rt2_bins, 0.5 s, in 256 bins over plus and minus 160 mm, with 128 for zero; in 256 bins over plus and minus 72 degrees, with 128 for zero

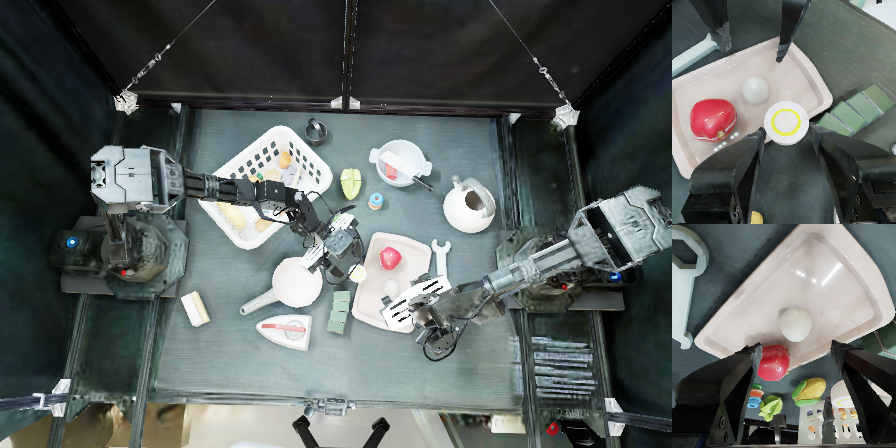R -74 -134 67, 27 16 -95, -51 86 0, 59. L -27 -26 77, -51 -61 -60, -76 65 -1, 37. Camera -233 18 1056, 30 0 -95, 3 -100 1

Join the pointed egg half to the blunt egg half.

0 135 133 107 128 128 128 32 129 128 127 128 128 128 169
